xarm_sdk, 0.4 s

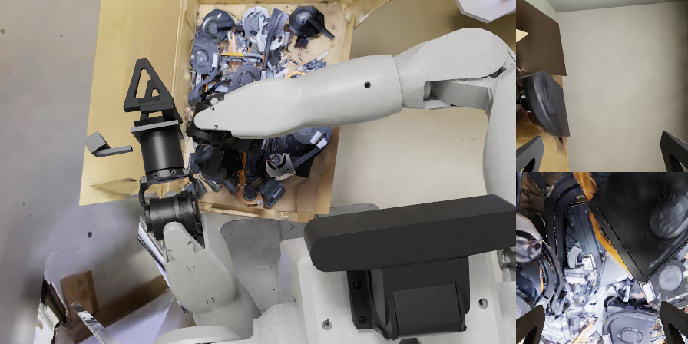R 363 135 128, 3 -22 -97, 45 87 -18, 89. L 410 251 456, 100 5 -3, 4 -8 100, 89. Camera 178 121 1222, 9 -1 -100, -15 -99 0
right.set_servo_cartesian([362.8, 135.3, 127.9, -169.4, 7.4, 153.9])
right.set_gripper_position(844)
left.set_servo_cartesian([410.5, 250.5, 455.9, 91.9, -4.4, 92.5])
left.set_gripper_position(840)

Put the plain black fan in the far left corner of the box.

right.set_servo_cartesian([363.9, 124.4, 144.0, -170.2, 7.7, 153.4])
right.set_gripper_position(850)
